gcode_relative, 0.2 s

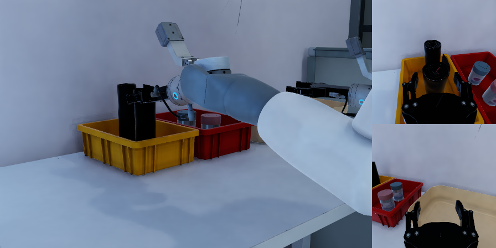R 555 -171 145, 95 31 3, 31 -95 6, 72. L 645 239 147, 96 -14 -22, -15 -99 0, 72. Camera -151 797 290, 75 -63 -20, -64 -77 0

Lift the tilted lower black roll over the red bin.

T2 G91 G1 X4.9 Y-1.1 Z-0.5
